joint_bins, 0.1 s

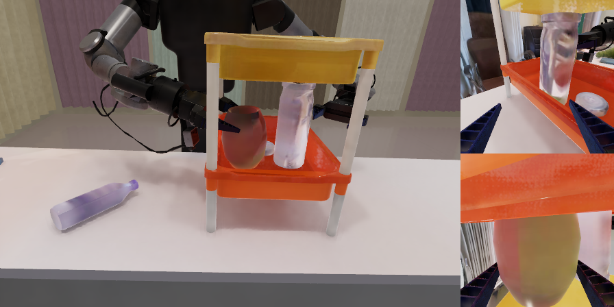R joints -50 -31 47 -75 -123 26 15, 488 107 217, 34 89 -29, -93 37 4, 101. L joints 17 52 6 -74 -18 -65 28, 335 381 184, 78 -63 -3, -63 -78 5, 100. Camera 1118 51 412, -92 4 -40, 3 100 4

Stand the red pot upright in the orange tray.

126 129 129 131 128 130 126 148 128 128 128 128 128 128 128 247
